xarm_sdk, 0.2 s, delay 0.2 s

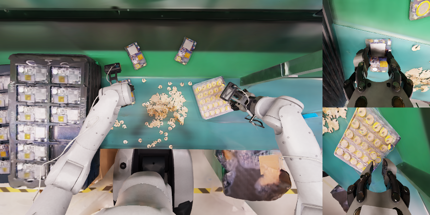R 402 -362 92, 26 35 -90, 85 -53 4, 24. L 445 125 18, 21 10 -97, 23 -97 -5, 49. Camera 367 -63 854, -2 1 -100, 1 -100 -1
right.set_servo_cartesian([402.3, -362.0, 92.1, 177.3, -25.7, 59.0])
right.set_gripper_position(172)
left.set_servo_cartesian([444.5, 125.3, 17.9, -177.0, -12.8, 12.4])
left.set_gripper_position(342)

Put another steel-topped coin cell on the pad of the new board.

right.set_servo_cartesian([402.3, -362.0, 92.0, 177.3, -25.7, 59.0])
right.set_gripper_position(183)
left.set_servo_cartesian([444.6, 125.2, 45.0, -177.9, -14.8, 10.8])
left.set_gripper_position(352)
